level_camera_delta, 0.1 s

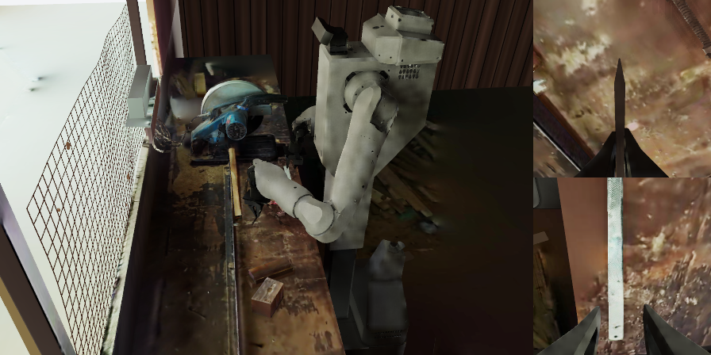R 115 1249 1918, -14 99 2, -98 -14 -11, 33. L -37 1248 1559, -1 100 -3, 93 0 -36, 6. Camera 1337, 0 56 83, 100 0 0

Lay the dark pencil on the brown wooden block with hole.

R500500500500500500501 L508500462499501499497
